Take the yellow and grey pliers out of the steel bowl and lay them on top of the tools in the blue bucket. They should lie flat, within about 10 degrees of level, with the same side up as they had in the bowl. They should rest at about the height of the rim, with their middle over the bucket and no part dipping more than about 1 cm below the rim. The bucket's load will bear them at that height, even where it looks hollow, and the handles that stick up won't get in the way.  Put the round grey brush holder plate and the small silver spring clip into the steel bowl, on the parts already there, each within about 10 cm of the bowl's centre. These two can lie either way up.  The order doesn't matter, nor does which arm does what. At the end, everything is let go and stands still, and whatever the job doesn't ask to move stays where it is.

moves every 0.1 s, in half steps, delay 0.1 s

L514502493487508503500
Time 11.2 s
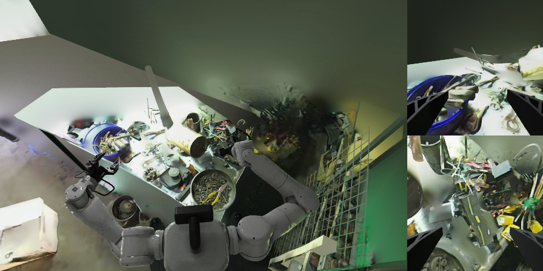C557 R535768403487582556597500523090e603741324 L379765393527527593596502471090e411787286

L528502484474518505500
L531500480470522508500
L531504482470520508500e410440462
L533504481469520510500e411432460
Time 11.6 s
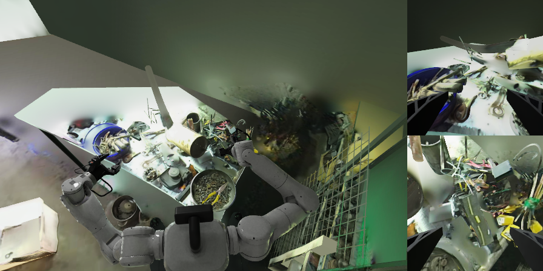C557 R535768403487582556597500523090e603741324 L385765390537542583592498460090e401781284

L534514475465520511500
L542510477467522509500
L546508477469522510500
L555506475471520510500e441420491
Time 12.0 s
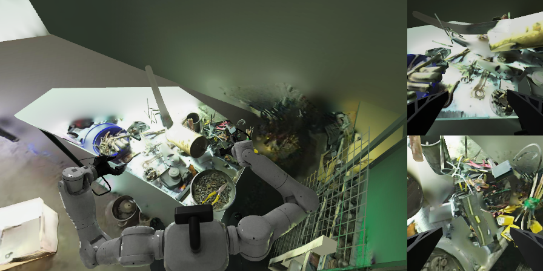C557 R535768403487582556597500523090e603741324 L394767385546562564585492447090e386767279

L563506473471520510500e427372469
L580520464475518513500
L595532458476514515500e448346466
L610542455480510514500e470378479
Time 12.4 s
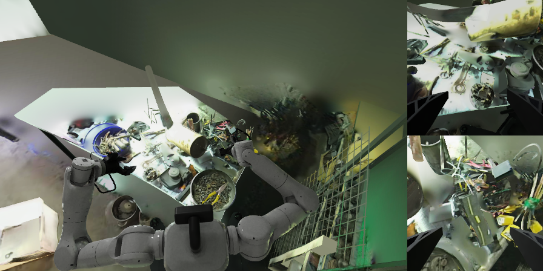C557 R535768403487582556597500523090e603741324 L408766381549572549579487439090e374746275

L616544456487508513500e483414494
L615544454489508512500
L609536461492506508500
L609530463494506509495
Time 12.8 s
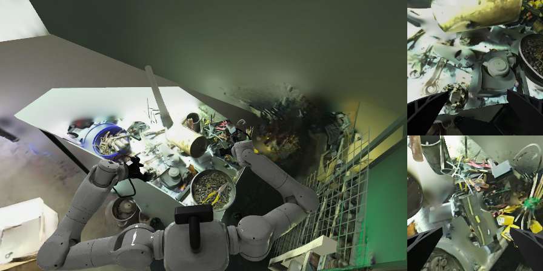C557 R535768403487582556597500523090e603741324 L434773373545579541577489437090e370725276

L606528464496506509495
L606528464495508511500
L605532460495508511500
L603534459495508513500
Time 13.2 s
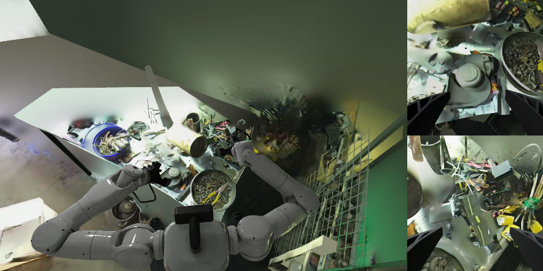C557 R535768403487582556597500523090e603741324 L454777368542581540577492436086e372710286

L605532460493508513500e568388618
L605534460493508513500
L605534460495508511500
L608532458495508511495
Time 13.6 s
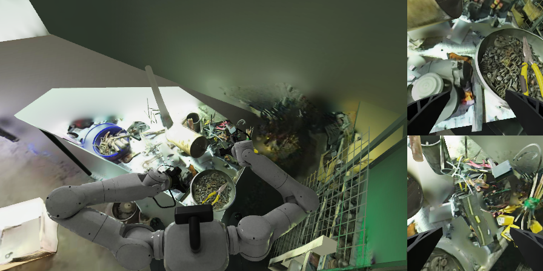C557 R535768403487582556597500523090e603741324 L478782362537585537576495435086e389689311

L608532458495508511495
L607530462496508509500
L605530462496508509500
L593524467496508507500
